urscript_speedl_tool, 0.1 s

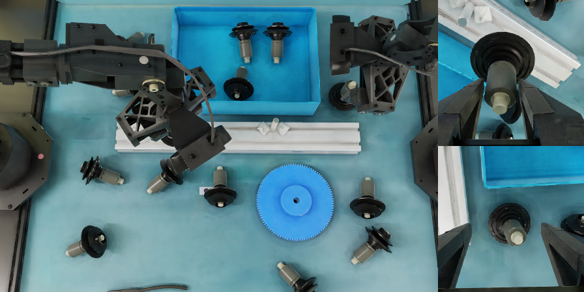R 215 650 305, -30 94 15, 6 -14 99, 61. L -93 637 222, -1 100 0, -83 -1 -56, 26. Camera 801, -2 96 27, 100 2 0

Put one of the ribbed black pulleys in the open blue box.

speedl(in_tool([-0.082, 0.028, 0.031, 0.31, -0.66, 0.01]), a=5) # right
rq_move(2) # right
speedl(in_tool([-0.217, -0.136, 0.014, 0.00, -0.01, 1.34]), a=5) # left
rq_move(255) # left
